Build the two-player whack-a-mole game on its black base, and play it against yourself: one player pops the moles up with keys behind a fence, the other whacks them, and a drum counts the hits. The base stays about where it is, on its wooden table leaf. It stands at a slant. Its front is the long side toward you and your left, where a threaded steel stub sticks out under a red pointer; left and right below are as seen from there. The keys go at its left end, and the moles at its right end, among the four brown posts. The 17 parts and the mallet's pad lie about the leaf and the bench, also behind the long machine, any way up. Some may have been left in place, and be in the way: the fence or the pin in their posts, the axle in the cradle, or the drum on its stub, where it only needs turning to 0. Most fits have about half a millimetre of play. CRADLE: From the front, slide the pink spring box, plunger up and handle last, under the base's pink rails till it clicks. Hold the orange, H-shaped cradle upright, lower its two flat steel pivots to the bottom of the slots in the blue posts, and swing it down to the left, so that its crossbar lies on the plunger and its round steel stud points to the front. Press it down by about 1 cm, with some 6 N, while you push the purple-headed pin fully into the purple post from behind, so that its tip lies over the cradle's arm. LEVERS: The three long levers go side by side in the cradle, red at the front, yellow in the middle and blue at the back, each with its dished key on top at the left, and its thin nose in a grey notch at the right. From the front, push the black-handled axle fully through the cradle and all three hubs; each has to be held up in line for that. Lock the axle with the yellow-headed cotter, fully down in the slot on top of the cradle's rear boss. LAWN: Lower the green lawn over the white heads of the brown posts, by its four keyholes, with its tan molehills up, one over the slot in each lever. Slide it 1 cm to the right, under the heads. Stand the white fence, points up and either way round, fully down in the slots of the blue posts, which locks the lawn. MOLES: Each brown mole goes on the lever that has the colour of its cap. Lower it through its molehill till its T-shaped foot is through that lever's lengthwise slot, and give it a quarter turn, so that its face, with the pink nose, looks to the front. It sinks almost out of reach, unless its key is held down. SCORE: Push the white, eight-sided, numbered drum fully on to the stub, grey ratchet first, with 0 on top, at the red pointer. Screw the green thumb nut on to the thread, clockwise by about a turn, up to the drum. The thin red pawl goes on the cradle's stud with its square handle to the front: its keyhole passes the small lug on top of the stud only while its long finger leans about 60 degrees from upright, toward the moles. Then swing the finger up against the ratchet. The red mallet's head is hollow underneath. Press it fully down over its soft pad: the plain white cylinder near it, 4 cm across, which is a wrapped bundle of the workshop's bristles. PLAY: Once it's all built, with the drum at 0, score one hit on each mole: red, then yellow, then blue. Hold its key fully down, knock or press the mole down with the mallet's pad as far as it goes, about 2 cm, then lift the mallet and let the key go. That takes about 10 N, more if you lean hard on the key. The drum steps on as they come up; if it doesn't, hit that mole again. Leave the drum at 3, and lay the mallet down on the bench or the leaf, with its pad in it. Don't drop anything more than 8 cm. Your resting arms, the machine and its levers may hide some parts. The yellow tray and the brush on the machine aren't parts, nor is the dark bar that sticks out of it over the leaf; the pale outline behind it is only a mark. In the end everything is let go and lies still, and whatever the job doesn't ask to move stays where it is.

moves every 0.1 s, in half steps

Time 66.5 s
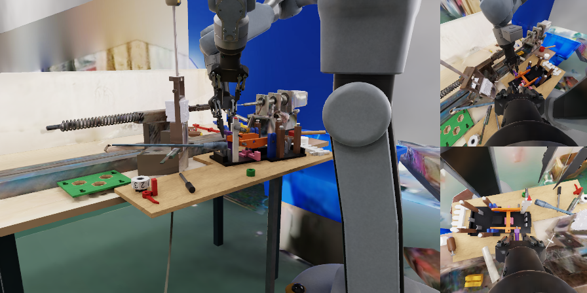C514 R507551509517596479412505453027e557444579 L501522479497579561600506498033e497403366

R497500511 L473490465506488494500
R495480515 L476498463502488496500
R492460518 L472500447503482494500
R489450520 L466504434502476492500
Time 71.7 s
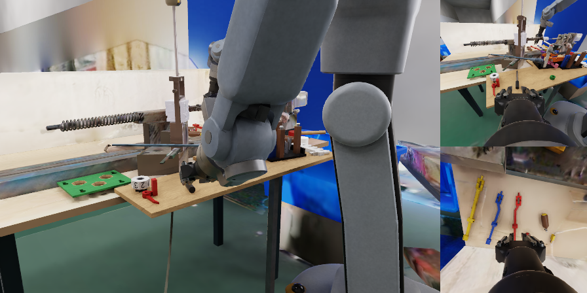C514 R487559619480596522433503426027e573437589 L480559427468550580593500537033e527439337

R502510520e485492495
R503504517e488488495
R501494518
R500492516
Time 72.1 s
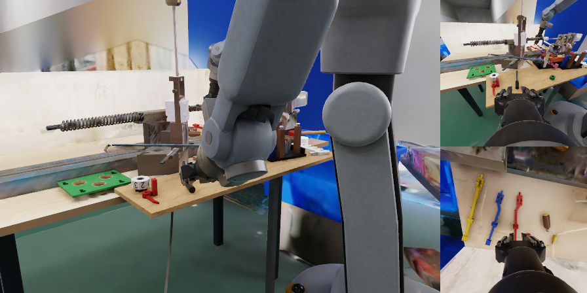C514 R487560620481596521433503426027e571437589 L481559427469550580593500537033e527440337

R502496515
R504496514
R504496514
R503496512
R503496512
R504496514
R503496512
R503496512
R504496514
R503496512
R503496512 L496510514500502500500
R504496514 L494516525
R503496512 L489514529501502502500
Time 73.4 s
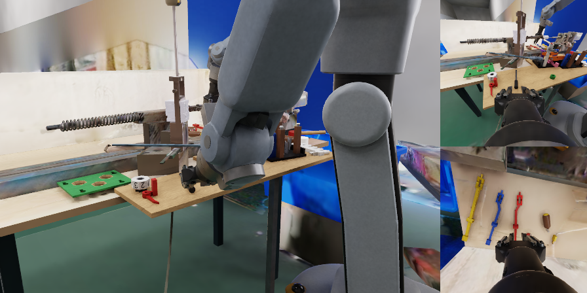C514 R487560620481596522433503426027e571437589 L481562430470551581593499535033e529443337

R503496512 L490510522
R503496512 L491508517501502502500
R503496512 L492506514
R503496512 L491506512
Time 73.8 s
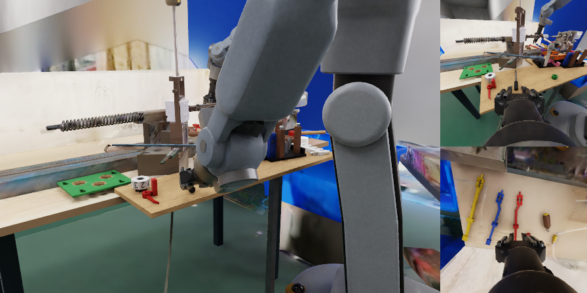C514 R487560620481596522433503426027e571437589 L480564433471551581594500534033e530448337

R503496512 L493502508
R503498510 L493502508
R501498506 L493504511
R503500505 L494504510
